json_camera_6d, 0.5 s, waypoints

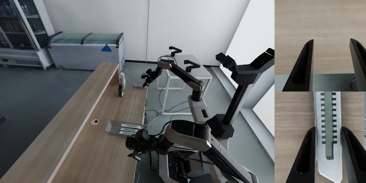R 71 -66 1428, -64 54 55, 14 -61 78, 22. L -44 356 721, -70 47 53, 17 -62 77, 33. Camera 864, 0 -78 -62
{"right": {"position": [0.071, -0.066, 1.428], "rotation": [-0.756, -0.575, -0.314, 0.144, -0.613, 0.777], "gripper": 0.022}, "left": {"position": [-0.044, 0.356, 0.721], "rotation": [-0.691, -0.629, -0.355, 0.166, -0.617, 0.769], "gripper": 0.033}}

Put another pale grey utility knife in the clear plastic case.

{"right": {"position": [0.067, -0.085, 1.387], "rotation": [-0.755, -0.580, -0.307, 0.154, -0.612, 0.776], "gripper": 0.000}, "left": {"position": [-0.044, 0.356, 0.721], "rotation": [-0.691, -0.630, -0.355, 0.167, -0.617, 0.769], "gripper": 0.034}}
